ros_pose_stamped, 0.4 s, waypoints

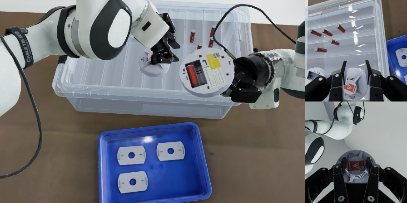R 311 -64 454, -52 73 45, -78 -62 11, 45. L 506 -6 301, 19 -49 -85, -96 7 -25, 36. Camera 1 13 910, 50 4 -87, 7 -100 -1
right_pose: {position: {x: 0.3110, y: -0.0637, z: 0.4536}, orientation: {x: -0.449, y: 0.267, z: 0.780, w: 0.344}}
right_gripper: {position: 0.0454}
left_pose: {position: {x: 0.5057, y: -0.0057, z: 0.3011}, orientation: {x: 0.631, y: -0.727, z: 0.255, w: 0.093}}
left_gripper: {position: 0.0358}

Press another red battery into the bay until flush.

right_pose: {position: {x: 0.3109, y: -0.0638, z: 0.4534}, orientation: {x: -0.449, y: 0.268, z: 0.781, w: 0.344}}
right_gripper: {position: 0.0055}
left_pose: {position: {x: 0.5895, y: -0.0413, z: 0.2488}, orientation: {x: 0.684, y: -0.603, z: 0.343, w: 0.226}}
left_gripper: {position: 0.0364}
